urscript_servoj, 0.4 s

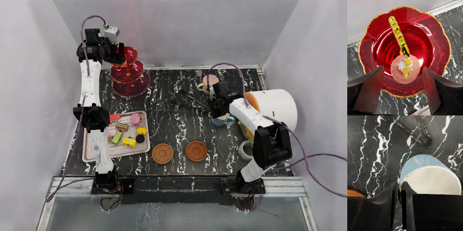R joints 19 92 67 -39 -2 -1, 336 -192 94, 41 17 -90, 34 -94 -2, 6. L joints 4 134 154 -58 19 14, 578 292 273, 77 -28 -58, -34 -94 -1, 60. Camera -168 -4 953, 51 2 -86, 0 -100 -2
servoj([0.3263, 1.6059, 1.1778, -0.6785, -0.0384, -0.0212]) # right
rq_move(239) # right
servoj([0.0775, 2.3320, 2.6820, -1.0105, 0.3376, 0.2460]) # left
rq_move(94) # left

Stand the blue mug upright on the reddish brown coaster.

servoj([0.3260, 1.5938, 1.2520, -0.7630, -0.0387, -0.0220]) # right
rq_move(255) # right
servoj([0.1049, 2.1365, 2.3762, -0.8374, 0.3762, 0.2255]) # left
rq_move(91) # left
